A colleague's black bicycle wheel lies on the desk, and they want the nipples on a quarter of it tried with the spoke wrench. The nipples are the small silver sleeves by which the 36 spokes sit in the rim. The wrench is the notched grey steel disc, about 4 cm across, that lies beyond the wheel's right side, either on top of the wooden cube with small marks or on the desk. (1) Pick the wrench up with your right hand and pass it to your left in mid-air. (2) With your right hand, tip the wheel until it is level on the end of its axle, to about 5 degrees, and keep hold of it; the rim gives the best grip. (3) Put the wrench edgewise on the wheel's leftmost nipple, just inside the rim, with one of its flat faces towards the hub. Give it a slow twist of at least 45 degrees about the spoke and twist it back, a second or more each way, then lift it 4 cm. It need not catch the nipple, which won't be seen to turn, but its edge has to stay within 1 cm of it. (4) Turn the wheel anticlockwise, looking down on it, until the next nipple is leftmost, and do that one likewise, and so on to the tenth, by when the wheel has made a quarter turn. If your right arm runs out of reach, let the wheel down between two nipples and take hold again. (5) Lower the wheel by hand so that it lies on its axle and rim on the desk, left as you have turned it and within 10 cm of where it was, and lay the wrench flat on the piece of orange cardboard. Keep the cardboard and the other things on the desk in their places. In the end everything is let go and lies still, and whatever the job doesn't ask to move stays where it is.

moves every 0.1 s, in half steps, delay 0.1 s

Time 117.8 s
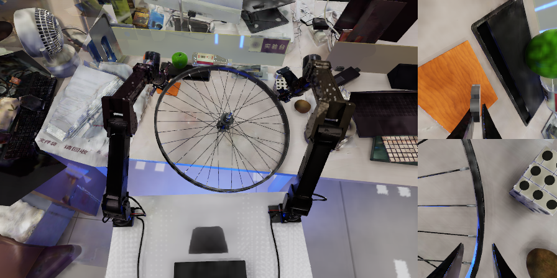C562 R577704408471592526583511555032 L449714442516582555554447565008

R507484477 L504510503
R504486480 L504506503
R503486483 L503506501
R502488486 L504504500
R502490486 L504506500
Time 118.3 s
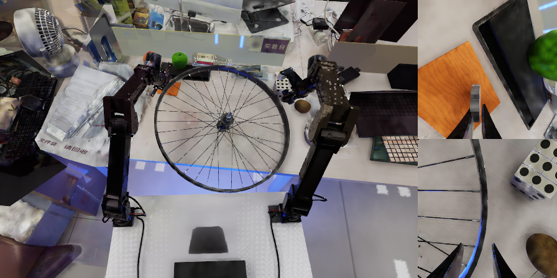C562 R579701404471592525583511555032 L449716443516582555554446565008

R501490484 L504506500
R502490486 L502508499
R500492491 L502506499
R497496495 L502504499
R496498495 L501504497
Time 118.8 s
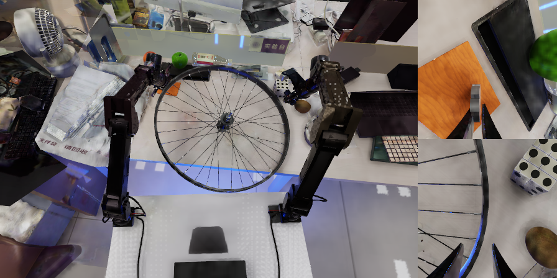C562 R580700402471592525583511555032 L449717443516582555554446565008

R496498495
R496496497
R496496497
R496496497
hold
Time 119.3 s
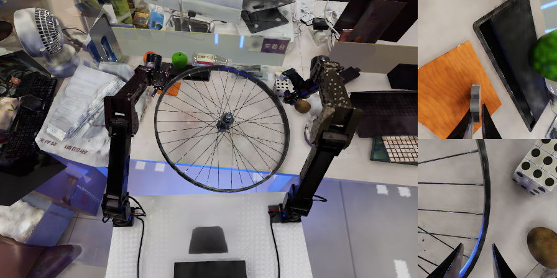C562 R580699402470592525583512555032 L449717443516582555554446565008

hold
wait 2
L502498499500500500515
L502498499500500500515
L502500499500500500511
hold
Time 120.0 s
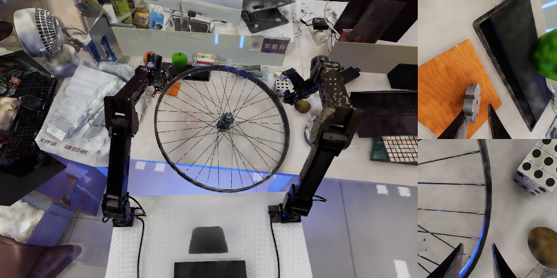C562 R579699401470592525583512555032 L450718443516582555554446565021

hold
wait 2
L496500495
L490506489
L485506487
L486504489
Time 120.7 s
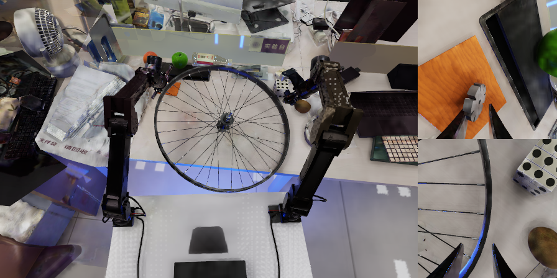C562 R579699401470592525583512555032 L449719441516583554554447565021

L484498490
L485496487
L488484490
L491476495
L496466495
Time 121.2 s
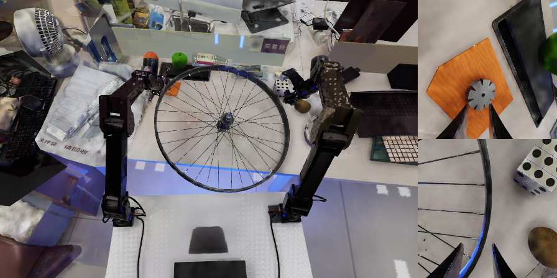C562 R579699401470592525583512555032 L446718438516582555554446565021

L498462492
L501442488
L503426488
L502418486
L505422482
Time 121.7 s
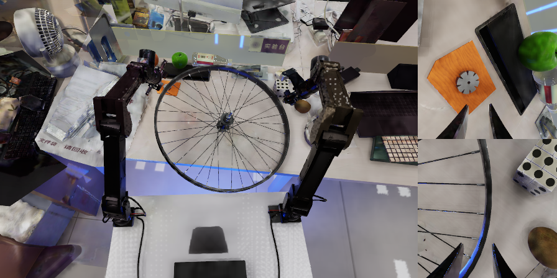C562 R579699401470592525583512555032 L446704437516581556554445564021

L505440482
L504456485
L501480488
L500496491
L498502496
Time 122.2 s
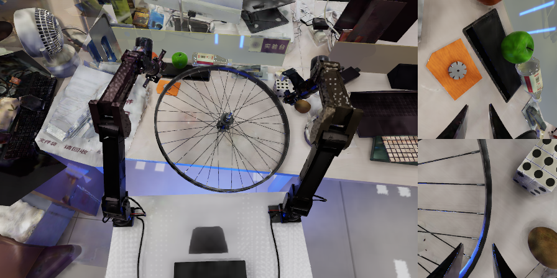C562 R579699401470592525583512555032 L447692435517581556554445564021

hold
hold
L499504498
hold
hold
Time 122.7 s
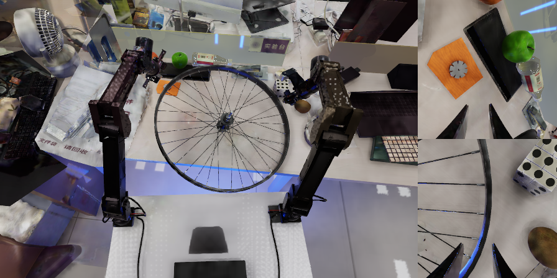C562 R579699401470592525583512555032 L447692435516582555554446564021

hold
hold
hold
hold
hold
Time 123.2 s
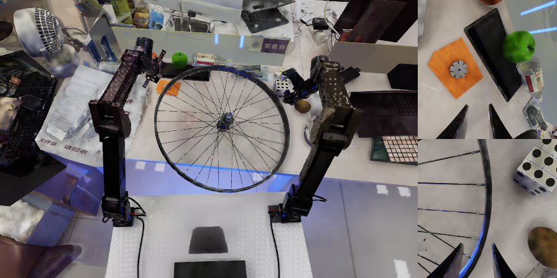C562 R579699401470592525583512555032 L447692435516582555554446564021

hold
hold
hold
hold
hold
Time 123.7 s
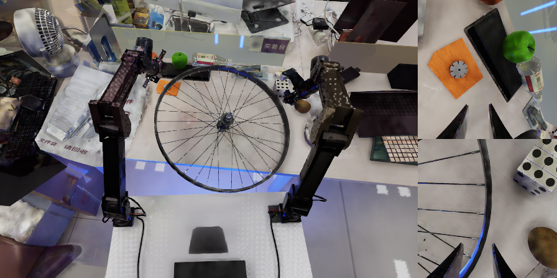C562 R579699401470592525583512555032 L447692435516582555554446564021

hold
hold
hold
hold
hold
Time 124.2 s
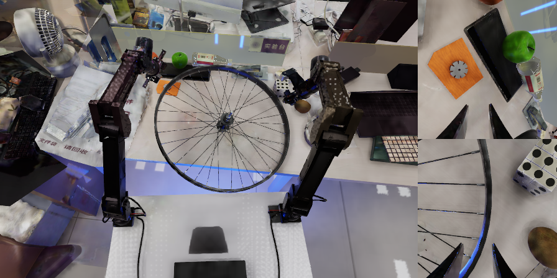C562 R579699401470592525583512555032 L447692435516582555554446564021

done
